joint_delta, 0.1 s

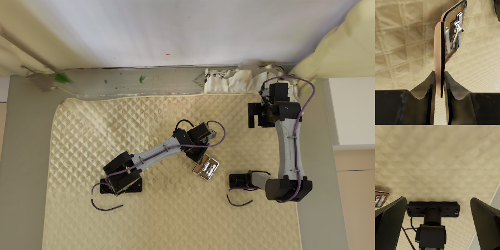R joints -5 83 80 -77 -1 -5, 242 -329 187, 16 0 -99, 0 -100 0, 86. L joints -61 110 78 -43 28 -27, 101 -65 81, -29 -43 -85, -54 -67 52, 10. Camera 70 -11 1111, 19 -1 -98, -3 -100 0

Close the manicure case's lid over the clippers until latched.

R500500500500500500501 L468547577376398567490
